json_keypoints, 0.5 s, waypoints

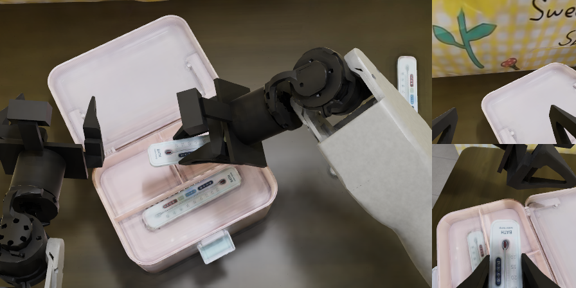R 395 72 212, -21 76 -62, 97 24 -3, 29. L 448 242 200, 94 -1 -35, -2 -100 -1, 90. Camera 159 23 1048, 28 1 -96, 5 -100 0
{"right": {"points": [420.4, -18.6, 285.9, 371.4, 66.1, 212.4, 418.9, 78.1, 210.9]}, "left": {"points": [335.9, 243.0, 242.3, 447.2, 186.8, 199.3, 449.0, 296.4, 200.4]}}

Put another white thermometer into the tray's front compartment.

{"right": {"points": [364.3, -19.7, 258.4, 314.1, 70.2, 195.9, 331.9, 79.1, 197.7]}, "left": {"points": [335.9, 243.0, 242.3, 447.2, 186.9, 199.3, 449.0, 296.3, 200.4]}}
